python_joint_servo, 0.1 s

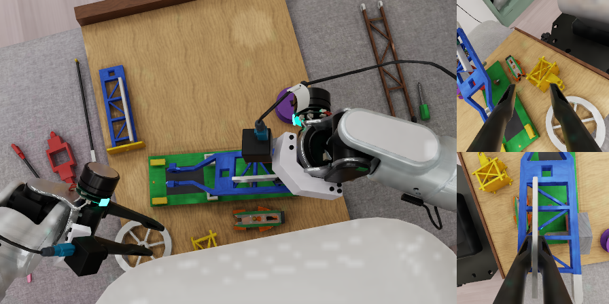R joints -61 -44 65 -13 73 17 73, 244 -71 146, -6 35 -93, 96 -24 -15, 5. L joints -64 54 -92 12 19 -34 -61, 199 115 131, -36 -79 -50, -72 58 -39, 33. Camera 163 17 781, 19 -4 -98, -20 -98 0
right.servo_j([-1.056, -0.765, 1.140, -0.226, 1.273, 0.293, 1.281])
right.gripper.move(0.005)
left.servo_j([-1.125, 0.934, -1.597, 0.207, 0.337, -0.587, -1.066])
left.gripper.move(0.033)

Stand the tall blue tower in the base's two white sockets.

right.servo_j([-1.097, -0.748, 1.192, -0.221, 1.292, 0.302, 1.266])
right.gripper.move(0.000)
left.servo_j([-1.147, 0.910, -1.613, 0.211, 0.374, -0.596, -1.083])
